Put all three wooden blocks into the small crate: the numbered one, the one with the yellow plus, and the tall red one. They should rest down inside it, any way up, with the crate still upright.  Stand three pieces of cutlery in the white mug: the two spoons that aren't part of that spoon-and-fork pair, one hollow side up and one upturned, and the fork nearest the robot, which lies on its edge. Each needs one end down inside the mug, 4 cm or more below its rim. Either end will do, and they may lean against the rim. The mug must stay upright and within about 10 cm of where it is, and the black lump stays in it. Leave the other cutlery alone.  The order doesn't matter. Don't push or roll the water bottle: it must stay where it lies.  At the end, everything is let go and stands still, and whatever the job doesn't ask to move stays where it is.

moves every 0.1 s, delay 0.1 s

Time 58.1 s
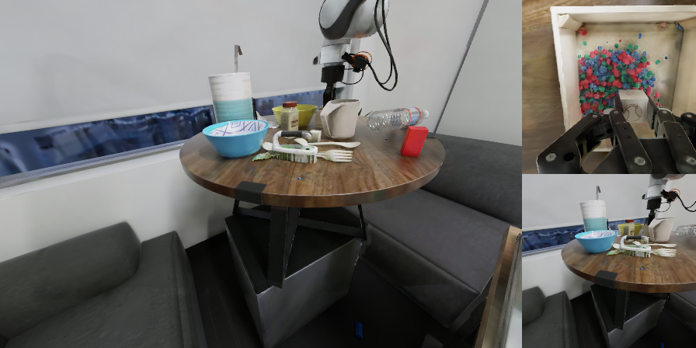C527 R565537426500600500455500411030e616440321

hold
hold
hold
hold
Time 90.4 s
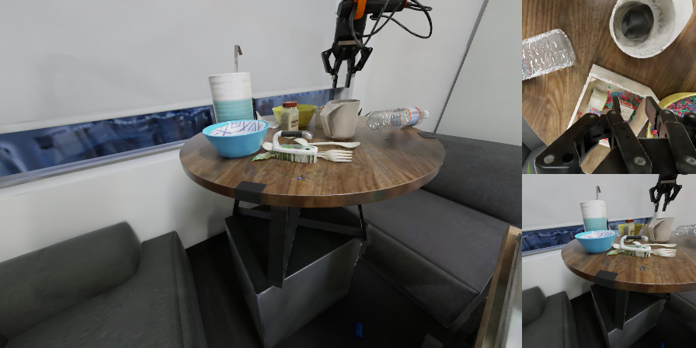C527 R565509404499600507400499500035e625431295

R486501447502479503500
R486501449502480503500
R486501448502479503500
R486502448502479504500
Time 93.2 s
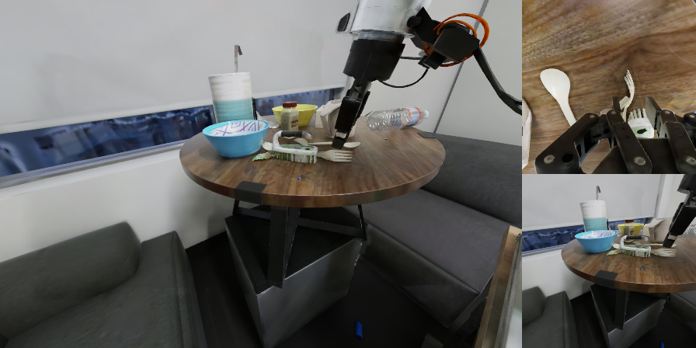C527 R542534341483598512447501415035e645434266

R496515497499497501500
R496515497499498501500
R496514497
R497513498
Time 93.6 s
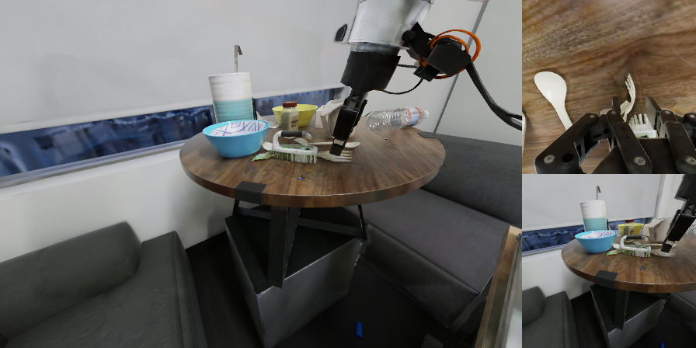C527 R542537341483598512448502415035e644433267

R497510498
R497508498
R498506498
R498505498
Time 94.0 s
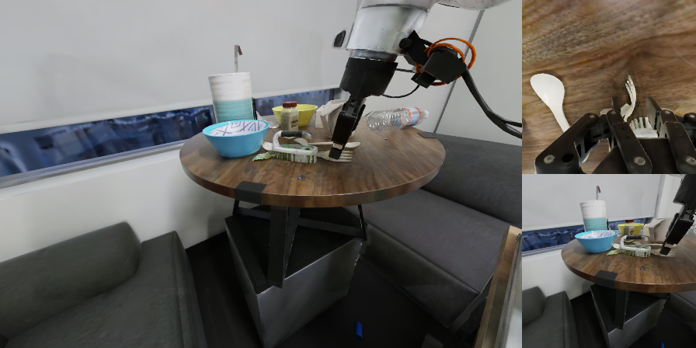C527 R542538341483598512448502415035e643433268

R498505498
R498505498
R499505498
R500503500
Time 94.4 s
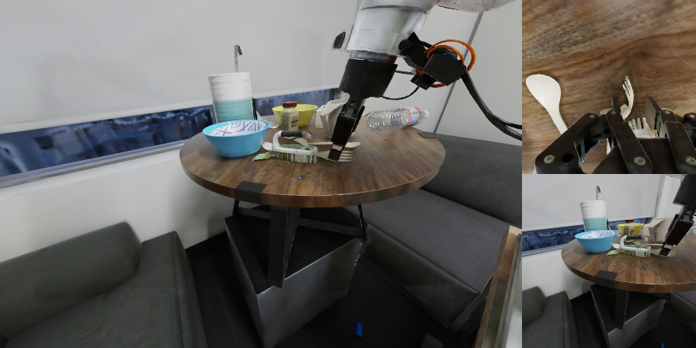C527 R541539340482598511448500414035e643433268

R501502502
R501500503
R501500502
hold
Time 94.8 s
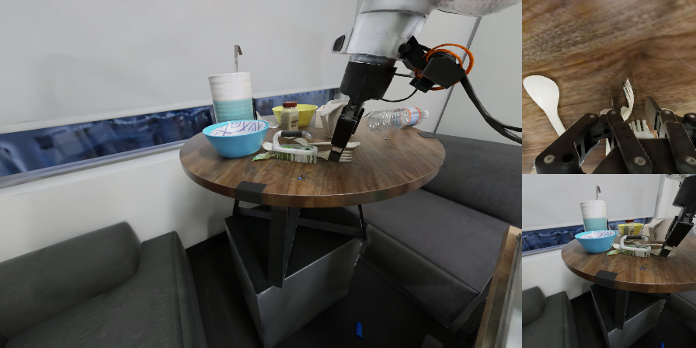C527 R541540341482598511449500414035e642433268

hold
hold
R499499500500500500465
R500499500500500500465
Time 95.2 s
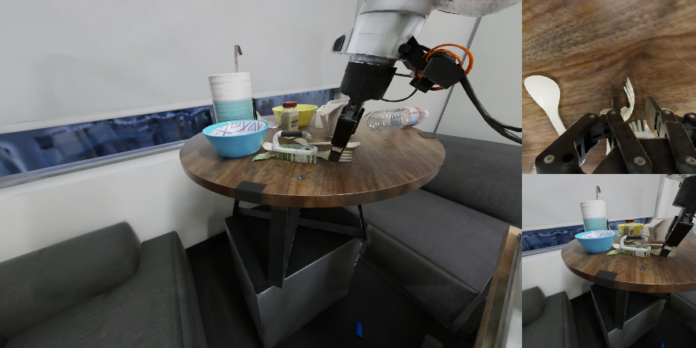C527 R541540341482598511449500414033e642433268

R500499500500500500467
R500499500500500500476
R500499500500500500485
R500499500500500500495
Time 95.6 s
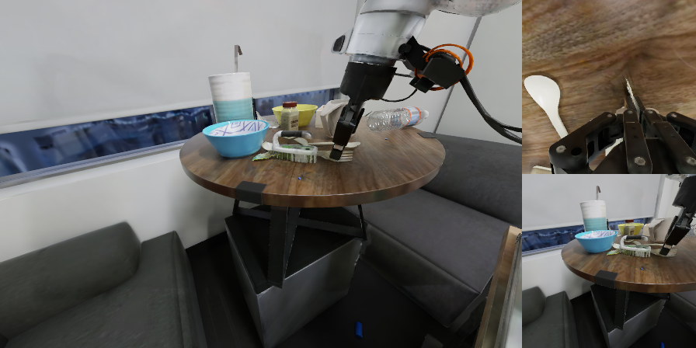C527 R541540341482598511449500414004e642433268

hold
hold
hold
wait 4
R504490499
